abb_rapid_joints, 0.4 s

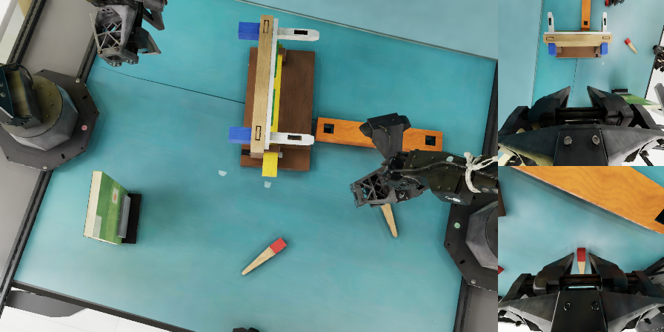R joints -8 -2 54 3 39 49, 32 -234 16, -1 -1 -100, 49 -87 0, 31. L joints 34 -32 27 -11 70 25, 119 214 283, 8 -44 -89, -98 -17 0, 37. Camera -206 -21 979, 23 6 -97, 26 -97 0
T_ROB_R: MoveAbsJ [-8.5,-2.0,53.8,2.6,38.9,49.1], vmax, fine, tool0;
T_ROB_R: g_MoveTo 31.3;
T_ROB_L: MoveAbsJ [33.5,-32.3,27.4,-10.9,70.3,25.3], vmax, fine, tool0;
T_ROB_L: g_MoveTo 37.5;

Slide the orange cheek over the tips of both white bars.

T_ROB_R: MoveAbsJ [-8.5,-6.0,52.3,2.2,44.6,49.1], vmax, fine, tool0;
T_ROB_R: g_MoveTo 32.6;
T_ROB_L: g_MoveTo 38.0;
